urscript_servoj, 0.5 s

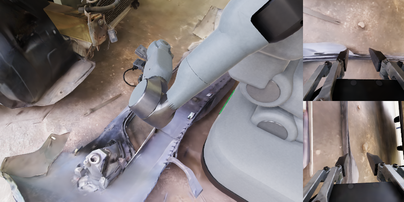R joints -43 23 -62 88 -9 -2 35, 352 -300 124, 75 36 -56, 61 -4 79, 43. L joints 30 -61 42 -89 -99 17 -55, 468 34 128, 42 -14 -90, 2 -99 16, 45. Camera -46 689 954, 37 -53 -76, -82 -57 0
servoj([-0.7589, 0.4005, -1.0873, 1.5352, -0.1633, -0.0301, 0.6084]) # right
rq_move(146) # right
servoj([0.5171, -1.0731, 0.7386, -1.5495, -1.7321, 0.3030, -0.9675]) # left
rq_move(142) # left

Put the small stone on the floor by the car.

servoj([-0.7589, 0.4035, -1.0892, 1.5352, -0.1633, -0.0317, 0.6084]) # right
servoj([0.5329, -1.0418, 0.7346, -1.6165, -1.7366, 0.2930, -0.9980]) # left
rq_move(140) # left
